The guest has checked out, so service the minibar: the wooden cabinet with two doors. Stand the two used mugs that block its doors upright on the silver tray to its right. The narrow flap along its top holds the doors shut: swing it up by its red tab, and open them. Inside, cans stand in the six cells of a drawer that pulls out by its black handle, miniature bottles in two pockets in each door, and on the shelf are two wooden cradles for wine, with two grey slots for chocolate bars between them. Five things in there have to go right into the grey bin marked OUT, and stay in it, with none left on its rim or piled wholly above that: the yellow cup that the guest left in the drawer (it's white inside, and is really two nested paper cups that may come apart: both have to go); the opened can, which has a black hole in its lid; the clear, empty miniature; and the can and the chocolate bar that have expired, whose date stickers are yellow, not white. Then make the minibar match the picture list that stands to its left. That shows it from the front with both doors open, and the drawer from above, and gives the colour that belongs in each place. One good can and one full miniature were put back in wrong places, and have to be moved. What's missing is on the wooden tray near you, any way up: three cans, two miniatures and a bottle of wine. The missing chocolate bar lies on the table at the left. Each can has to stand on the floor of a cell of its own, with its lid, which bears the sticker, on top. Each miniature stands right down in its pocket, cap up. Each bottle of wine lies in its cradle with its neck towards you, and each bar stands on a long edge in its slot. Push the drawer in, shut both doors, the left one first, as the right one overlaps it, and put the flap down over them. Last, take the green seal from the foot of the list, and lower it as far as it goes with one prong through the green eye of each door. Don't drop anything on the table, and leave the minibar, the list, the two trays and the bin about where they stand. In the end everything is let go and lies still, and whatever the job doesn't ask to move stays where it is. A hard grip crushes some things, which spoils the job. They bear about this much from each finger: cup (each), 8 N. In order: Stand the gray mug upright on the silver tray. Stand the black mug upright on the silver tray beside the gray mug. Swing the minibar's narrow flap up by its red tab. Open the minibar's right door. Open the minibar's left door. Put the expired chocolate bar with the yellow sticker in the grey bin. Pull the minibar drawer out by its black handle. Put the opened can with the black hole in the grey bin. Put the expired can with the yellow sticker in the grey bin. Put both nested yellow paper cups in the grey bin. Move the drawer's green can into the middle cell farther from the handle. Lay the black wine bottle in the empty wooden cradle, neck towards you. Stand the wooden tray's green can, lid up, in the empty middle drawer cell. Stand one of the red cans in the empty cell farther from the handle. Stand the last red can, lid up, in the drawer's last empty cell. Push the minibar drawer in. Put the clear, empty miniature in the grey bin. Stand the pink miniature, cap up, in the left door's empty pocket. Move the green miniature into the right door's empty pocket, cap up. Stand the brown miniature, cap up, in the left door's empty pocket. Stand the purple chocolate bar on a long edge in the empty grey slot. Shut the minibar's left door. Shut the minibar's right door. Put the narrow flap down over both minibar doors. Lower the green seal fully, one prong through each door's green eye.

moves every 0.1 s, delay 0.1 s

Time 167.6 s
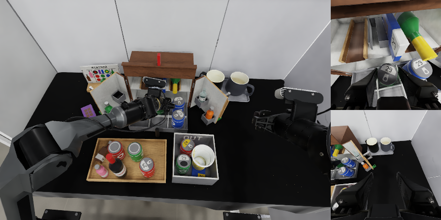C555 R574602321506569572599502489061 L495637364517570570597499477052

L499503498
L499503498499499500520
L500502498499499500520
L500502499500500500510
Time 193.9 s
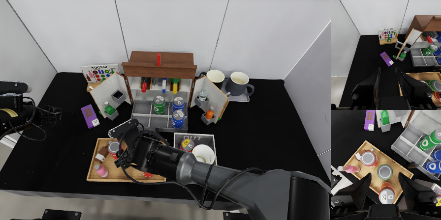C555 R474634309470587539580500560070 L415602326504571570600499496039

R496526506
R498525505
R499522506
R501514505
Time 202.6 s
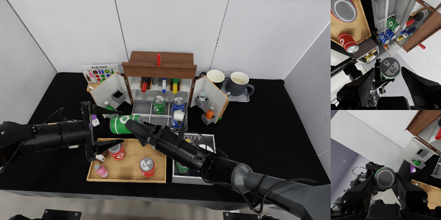C555 R476597313412488546515585551050 L469599310582541540493438578069

L500503508
L499502507501499502495
L498502507501499502495
L498502507501499502491
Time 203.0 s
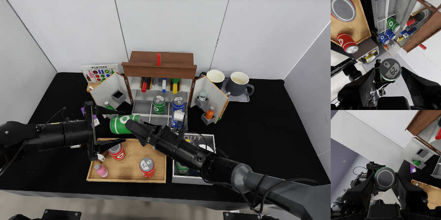C555 R476597313412488546515585551050 L470599311582542540493438578066

L498501507501499502491
L498500506502499502491
L498500504502499501491
L499501503501499501491
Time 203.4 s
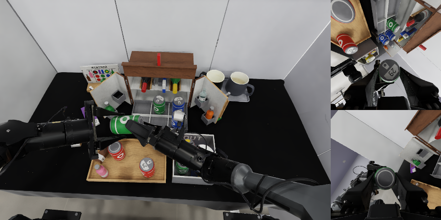C555 R476597313412488546515585551050 L470599312581542540493438578053

L499501501500500501491
L499501501500500501491
L499501501500500500495
L500501500500500500495
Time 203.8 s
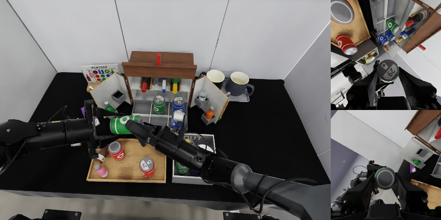C555 R476598313412488546515585551050 L470599312581542541494437578050

L500501500500500500495
L500501500500500500506
hold
hold
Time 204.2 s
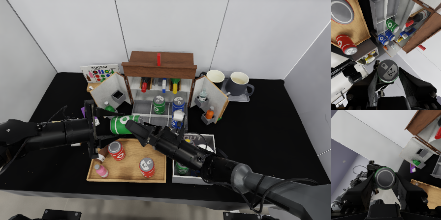C555 R476598313412488546515585551050 L470599312581542541494437578050

R500499500501499500521
R500499500501499500521
R500499500500500500513
R501502501 L500497499
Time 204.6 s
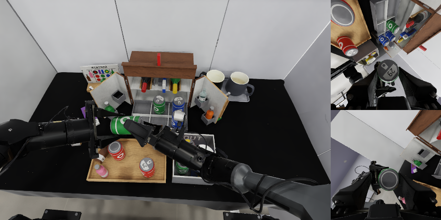C555 R476597312412487545514584552069 L470601312581543540495437578050

R501503501 L500496499
R500503500 L500496499
R500503500 L500497499
R512504494 L501497499
R524506488 L501497499
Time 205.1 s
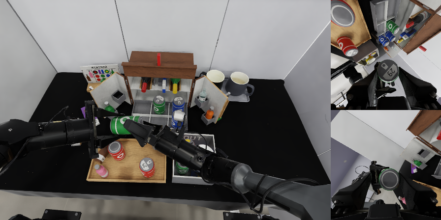C555 R476596312412487546514584552070 L470601312581543541495437578050

R536502489502503500500 L501497499
R541496493504505500500 L500498499
R531494497504504500500 L500498499
R527491508506508497500
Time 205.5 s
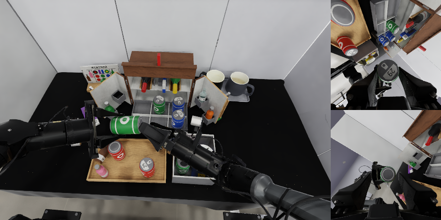C555 R487595310414486549516583553070 L470600312581543541494437578050

R525490519508513495500
R519494518506512494500
R521496523506514492500 L502506499501503506500
R524495528505516490500 L504512497502506512500
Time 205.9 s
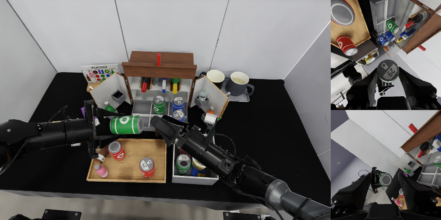C555 R495592314419486557526578557070 L470600312581543541494437578050

R530495532506518487500 L504517497504510517500
R532497533505519486500 L504521499506511520500
R535499531503519485500 L502522501507512521500
R536500529502519484500 L501521502508512521500
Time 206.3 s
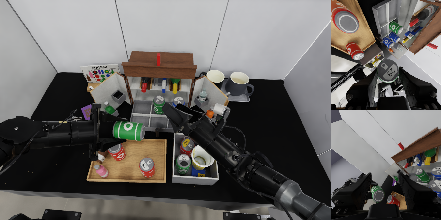C555 R504590324429492570547570555070 L471605310577554535512435575050

R539501527501519484500 L500520506508511521500
R541501525500518483500 L499519507509511521500
R543502522498517483500 L498517510510510521500
R543503520497517483500 L498516512511510521500
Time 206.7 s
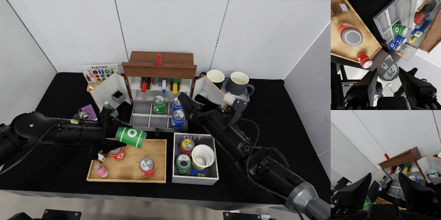C555 R518590332445503583568559543070 L471611310568567530536434566050

R530503512498511488500 L498511511508507515500
R530504510497511488500 L498510514509506515500
R535504509496512488500 L498510516510507516500
R528503507497509489500 L499507514509506512500
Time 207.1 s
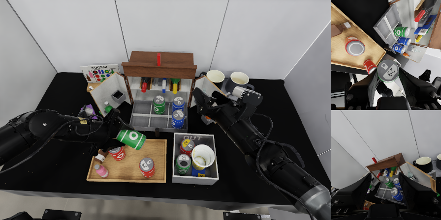C555 R529591336458513590582549531070 L471615312558576529553437557050

R532505505495510489500 L499507516510506513500
R536506505493511487500 L500507518511507515500
R530505503495508489500 L500505517510506512500
R532506501493508488500 L500506520511507513500
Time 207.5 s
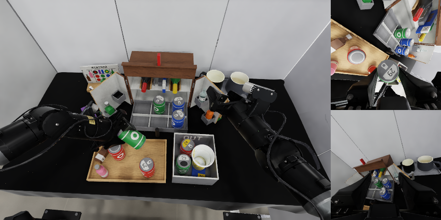C555 R539592337470521593589542519070 L470617315551581531564441549050

R536507498491509486500 L501505522512508514500
R530506498493507488500 L502503519510507512500
R531508495491507489500 L502503521512507513500
R534510492488507488500 L503503523513508514500
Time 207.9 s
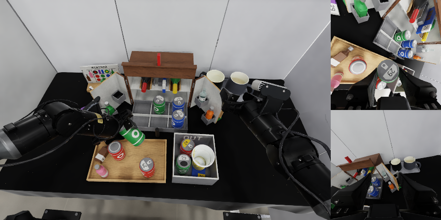C555 R551594337484533593596529506070 L470620319541584535577448537050

R527507493490506491500 L503502520511506512500
R528509489488506490500 L504502523512507513500
R531511485486506490500 L505501526513508514500
R525509487489505491500 L505501522511507511500
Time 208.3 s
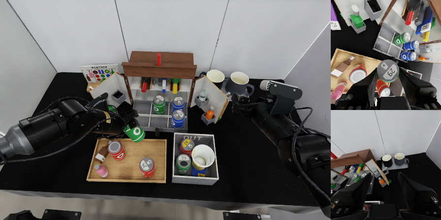C555 R561597333494546589598519496070 L471621324532586540586456527050

R525510483487503491500 L506501523512508512500
R526511478484503491500 L508500526514509514500
R520509482487501493500 L508499522512508511500
R515509481487500495500 L510498524513509511500
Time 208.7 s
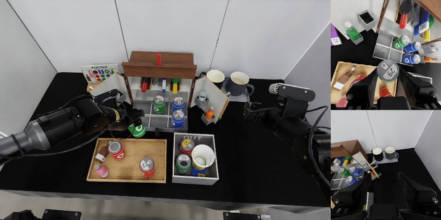C555 R570600327504559581599507490070 L472623330524585546593466516050

R514508480487500496500 L512498526514510513500
R510506485490500497500 L517498530516512515500
R505503491494499499500 L520498531518513516500
R500501497 L526499530518514515500
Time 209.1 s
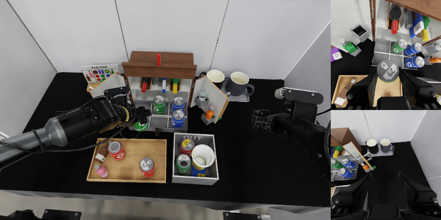C555 R575602321507568573599502489070 L475624336517582554598478503050

R499500500 L531500528517514514500
L526498521513511510500
L525499515511510506500
L523500511509508504500
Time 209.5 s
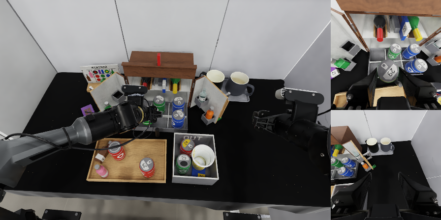C555 R575602321506569572599502490070 L483626342513576563599492489050

L524500509508508503500
L522500508507507503500
L518500507506506502500
L515500507505505502500
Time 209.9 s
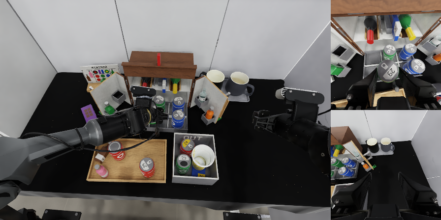C555 R574602321506569572599502490070 L488628344514574566598496483050

L514500507505505501500
L514500506505505501500
L514500506505505501500
L514500505504505501500
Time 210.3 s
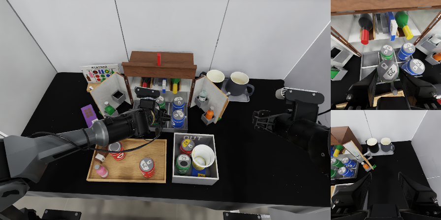C555 R574602321506569572599502490070 L490630345515573567598498481050

L511498505504504501500
L509497504504503501500
L507495504504503501500
L507495504504503500500
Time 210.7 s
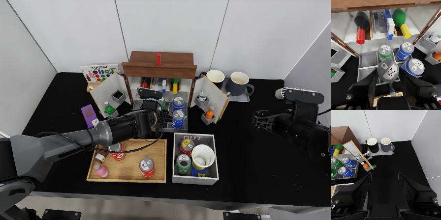C555 R574602321506569572599502490070 L492631345515573567598498480050

L506495504503503500500
L506495504503503500500
L505496503503502501500
L504497502
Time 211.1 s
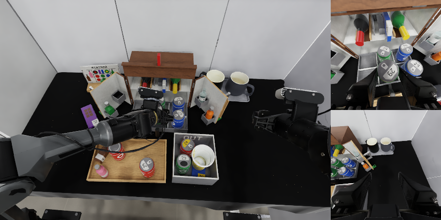C555 R574602321506569572599502490070 L493630345516571568598498479050

L502499501
hold
hold
hold
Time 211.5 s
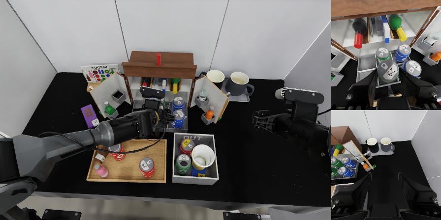C555 R574602321506569572599502490070 L494630346517570569597499477050

L499507500
L499512500
L499516500499500500500
L498515499
L498514499
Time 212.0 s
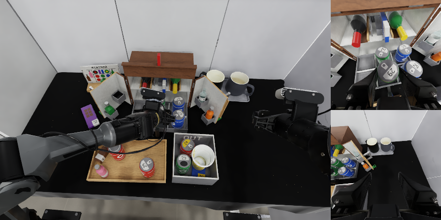C555 R574602321506569572599502490070 L494632346517570569597499477050

L496513500
L496513500
L496514500
L496514500
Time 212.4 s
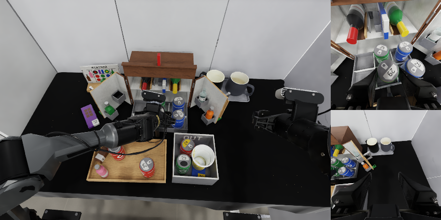C555 R574602321506569572599502490070 L495635346518570569597498477050

L495512500
L495509499
L495506499
L495505499
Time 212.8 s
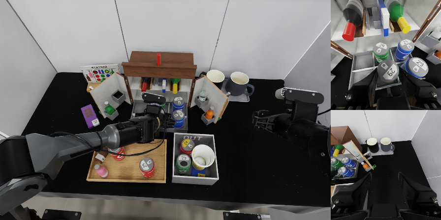C555 R574602321506569572599502490070 L495637346518570569597498477050

L495505499
L495505499
L496503500
L497501500
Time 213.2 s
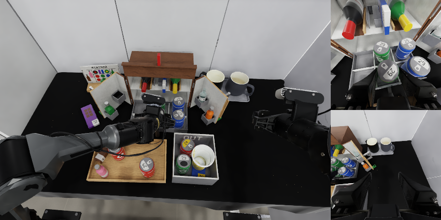C555 R574602321506569572599502490070 L494638346517571569597499477050

hold
hold
hold
hold
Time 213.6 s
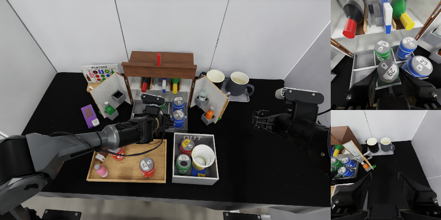C555 R574602321506569572599502490070 L493638346516571569597499477050

hold
L500499500500500500514
hold
L500500500500500499496
L500501500500500500491
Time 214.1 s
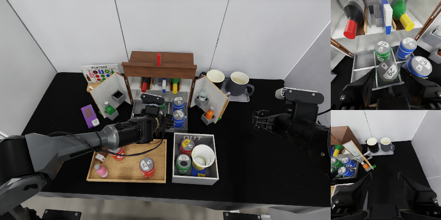C555 R574602321506569572599502490070 L493638346517571569597499477060

L500501500500500500494
hold
hold
hold
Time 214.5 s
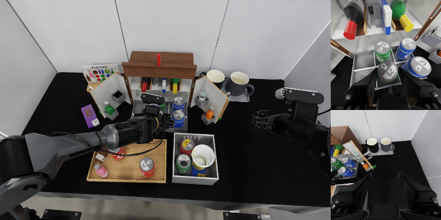C555 R574602321506569572599502490070 L494638346517570569597499477052

L500502500499500500520
L500501500499500500520
L500501500499500500510
hold
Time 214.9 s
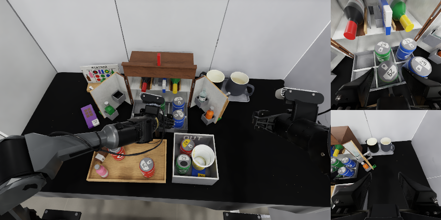C555 R574602321506569572599502490070 L494638346517571569597499477071

hold
hold
L499488495
L498475490
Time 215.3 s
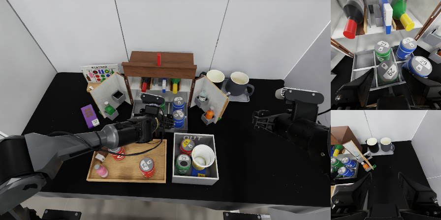C555 R574602321506569572599502490070 L493638346517571568597499477071

L496464478501501499500
L496459468502502499500
L494466461502504499500
L491477458502505499500
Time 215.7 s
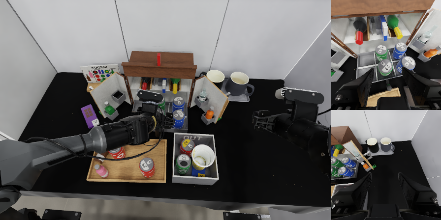C555 R574602321506569572599502490070 L494626339521569569597495475071

L491486461502505499500
L489491461502505499500
L487493460502505499500
L485494459502506499500
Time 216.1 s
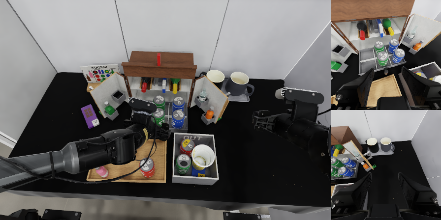C555 R574602321506569572599502490070 L491621326528568568594494468071

L486500458502507500500
L487505458502508501500
L488508459502508501500
L491512462501509502500
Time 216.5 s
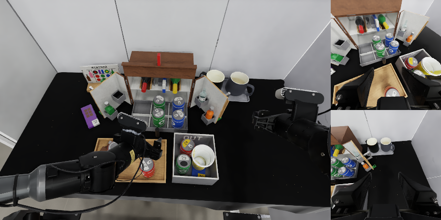C555 R574602321506569572599502490070 L487620312535566566591493459071

L493515466501508503500
L495513476501506503500
L496512481500505503500
L496511484500504503500
